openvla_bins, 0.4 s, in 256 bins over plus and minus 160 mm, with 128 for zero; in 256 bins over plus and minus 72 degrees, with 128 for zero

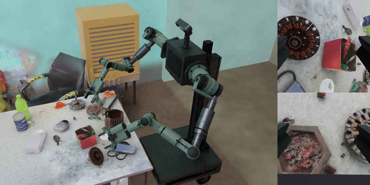R -405 66 2098, -50 87 5, -72 -44 53, 73. L -223 302 1597, -79 43 45, -45 -89 6, 75. Base. Camera 1343, 0 -83 -56

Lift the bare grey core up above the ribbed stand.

98 100 155 114 149 161 254 128 128 128 128 128 128 255 128 128 128
